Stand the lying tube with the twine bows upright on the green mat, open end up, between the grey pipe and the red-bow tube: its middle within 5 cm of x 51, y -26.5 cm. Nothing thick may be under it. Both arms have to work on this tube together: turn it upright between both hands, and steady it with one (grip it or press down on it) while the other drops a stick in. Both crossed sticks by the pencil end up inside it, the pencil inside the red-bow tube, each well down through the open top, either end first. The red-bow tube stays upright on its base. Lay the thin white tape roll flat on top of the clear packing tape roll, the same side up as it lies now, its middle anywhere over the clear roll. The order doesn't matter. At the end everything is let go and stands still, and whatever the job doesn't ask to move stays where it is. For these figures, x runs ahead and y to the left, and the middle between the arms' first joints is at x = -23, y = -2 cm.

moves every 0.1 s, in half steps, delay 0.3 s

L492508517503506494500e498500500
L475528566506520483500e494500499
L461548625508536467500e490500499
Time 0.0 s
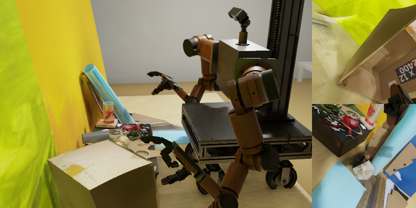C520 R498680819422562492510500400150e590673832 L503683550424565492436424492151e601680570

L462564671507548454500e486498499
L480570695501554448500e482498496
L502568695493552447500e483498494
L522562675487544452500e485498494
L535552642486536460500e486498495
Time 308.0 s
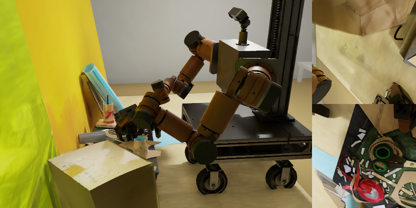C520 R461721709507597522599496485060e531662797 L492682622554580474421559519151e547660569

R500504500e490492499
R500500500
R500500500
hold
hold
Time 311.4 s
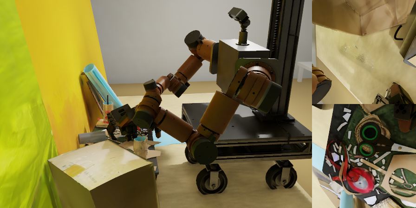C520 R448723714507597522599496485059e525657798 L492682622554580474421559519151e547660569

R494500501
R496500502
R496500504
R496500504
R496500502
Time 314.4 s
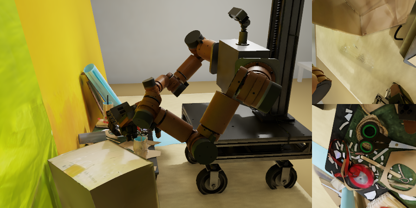C520 R447719714507597522599496485026e524657799 L492682622554580474421559519151e547660569

R504498496
R504498496
R504498498
hold
hold
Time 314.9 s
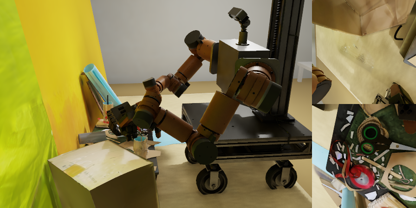C520 R448719714507597522599496485026e525658799 L492682622554580474421559519151e547660569

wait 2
R498500498e500500500
R495496493498498504500e496496502
R490488485495496508500e492492503
R484484480495494510500e488490499
R480482476493490513500e486486501
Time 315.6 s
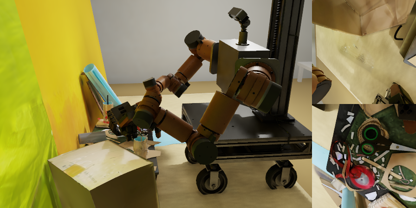C520 R448719713507597522599497485026e525658799 L492682622554580474421559519151e547660569

R479480472493488513500e484482500
R481480470495486514500e482480496
R483482466495482514500e480478498
R487488467495480514500e480476498
R493494471497478512500e480476498
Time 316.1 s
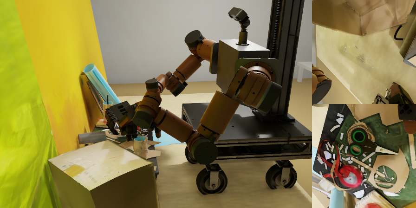C520 R444714706495599514600506494026e522654799 L492682622554580474421559519151e547660569

R496500477499476508500e480476500
R498506484502478504500e482478500
R501514490504478504500e484478498
R504520496504480500500e484480498
R503526506508480499500e486480501
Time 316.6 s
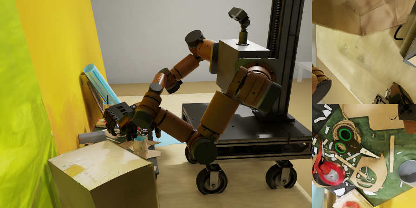C520 R443712698485599507598514513026e516648799 L492682622554580474421559519151e547660569

R503526512508482497500e486482501
R502528516510486497500e488484501
R500526518510490497500e492488499
R498520518508492497500e492490501
R498514516506494499500e494492501
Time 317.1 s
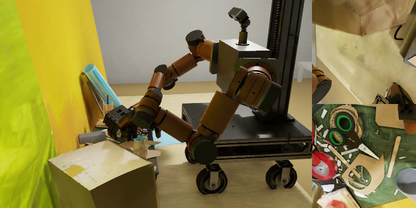C520 R445719698485599509594511532026e513643799 L492682622554580474421559519151e547660569

R497508510e496496500
R498504504e500498498
hold
hold
hold
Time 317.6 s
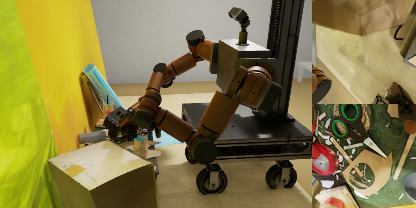C520 R445723701487598513592507537026e511641799 L492682622554580474421559519151e547660569

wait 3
R498500500500500498494
R496502500500500498494
R494502499500498498500
R494504499
R494504499
R498502500e510514501
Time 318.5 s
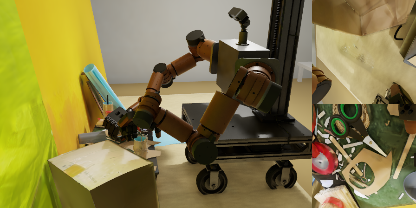C520 R444723701488598513592506538020e511641798 L492682622554580474421559519151e547660569

R498502500502500498494e510514503
R496504500500500496494
R496504500
R496504502
R496502500
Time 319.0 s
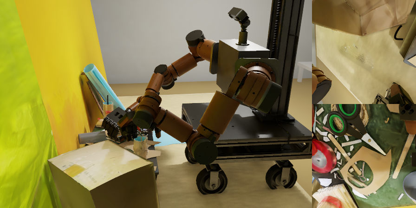C520 R443724701489598514592505538014e513643797 L492682622554580474421559519151e547660569

R496504500
R496504500500498498500
hold
hold
R500502500e510512501
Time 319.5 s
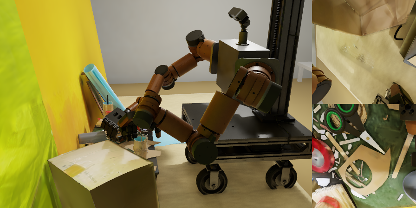C520 R442725701489598514592504539014e514644795 L492682622554580474421559519151e547660569

Re510512501
hold
hold
hold
hold
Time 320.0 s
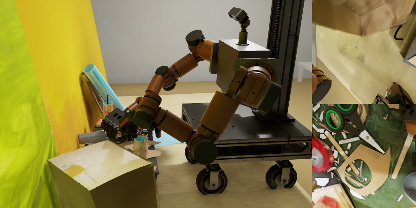C520 R442725701490598514592504539014e515645795 L492682622554580474421559519151e547660569

hold
hold
hold
R498502500
R498504500
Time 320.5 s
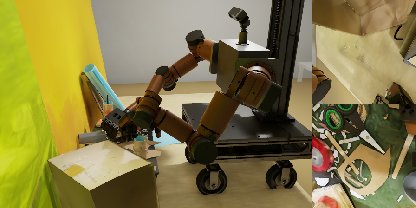C520 R442725701490598514592504539014e515645795 L492682622554580474421559519151e547660569

R500504502
R500504502
R500504500
R500504500
hold
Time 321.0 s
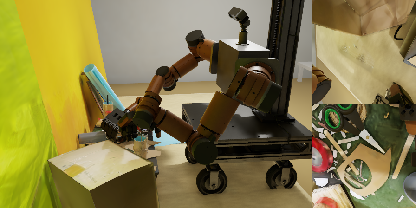C520 R442726701490598514592504539014e515645794 L492682622554580474421559519151e547660569

R500502500
R500504498
hold
R500502500
hold
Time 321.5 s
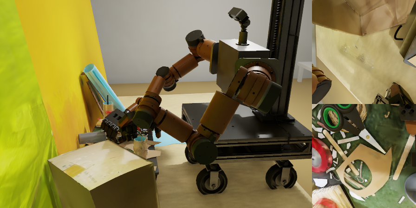C520 R442726701490598514592504539014e516646794 L492682622554580474421559519151e547660569

hold
R500498500
R502496500
hold
hold
hold
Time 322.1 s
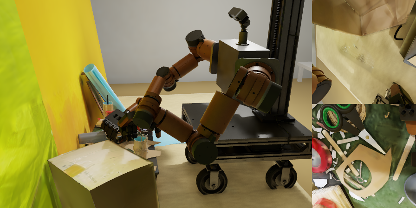C520 R442726701489598514592504539014e516646793 L492682622554580474421559519151e547660569

hold
R500500500
R498504500
R498504500
R500504500
R500502500498500504500
R500500500497500508500
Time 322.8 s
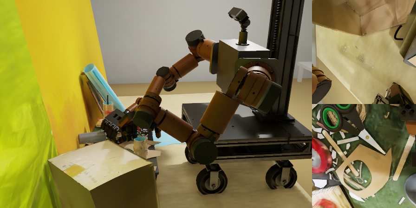C520 R442727701490599514592504539014e516646793 L492682622554580474421559519151e547660569

R502500500497500508500
R502498500497500508500
hold
hold
hold
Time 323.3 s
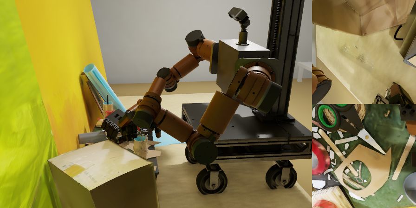C520 R442727701484598512591510539014e518648793 L492682622554580474421559519151e547660569

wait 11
R500500500
R502502498
R504502498
hold
hold
hold
hold
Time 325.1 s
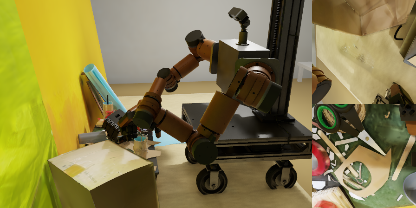C520 R442727701483598512591511539014e518648794 L492682622554580474421559519151e547660569

hold
R500496500
R500492500
R502492498
R502496496
R502498496
R502502498
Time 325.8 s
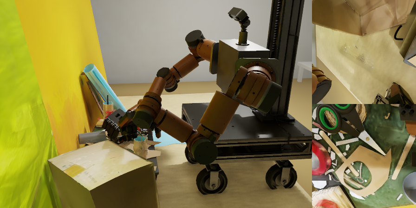C520 R442726701483598512591511539014e517648795 L492682622554580474421559519151e547660569

hold
R502504500
R502504500
R500504500
R500504500
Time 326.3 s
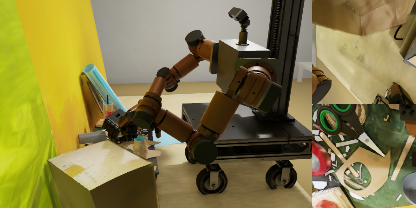C520 R443726701483598512591511539014e517648795 L492682622554580474421559519151e547660569

R502504500
R502504498
R502504498
hold
Re506508505
